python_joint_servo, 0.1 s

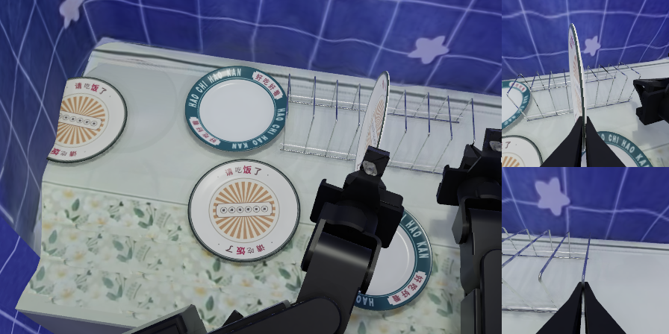R joints -15 7 1 -77 -3 1 23, 569 -249 86, 93 -2 -37, 0 -100 6, 2. L joints 22 2 -59 91 5 46 -40, 463 -86 172, 90 -23 -36, -24 -97 1, 3. Camera 110 19 811, 47 7 -88, 15 -99 0
right.servo_j([-0.261, 0.123, 0.011, -1.338, -0.058, 0.016, 0.409])
right.gripper.move(0.002)
left.servo_j([0.390, 0.035, -1.037, 1.588, 0.087, 0.812, -0.703])
left.gripper.move(0.003)

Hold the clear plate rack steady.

right.servo_j([-0.259, 0.122, 0.010, -1.339, -0.060, 0.016, 0.417])
right.gripper.move(0.000)
left.servo_j([0.438, 0.044, -1.008, 1.477, 0.180, 0.776, -0.606])
left.gripper.move(0.000)
